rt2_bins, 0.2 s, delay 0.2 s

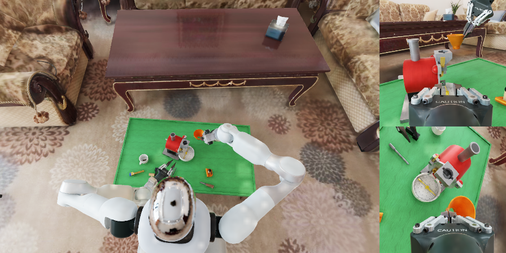R 541 -87 438, 29 40 -87, 83 34 43, 4. L 396 77 365, 83 -48 -28, -51 -86 -4, 25. Camera -85 -34 1651, 51 2 -86, 8 -100 2

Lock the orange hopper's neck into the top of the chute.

0 119 144 144 129 129 144 255 128 128 128 128 128 128 191
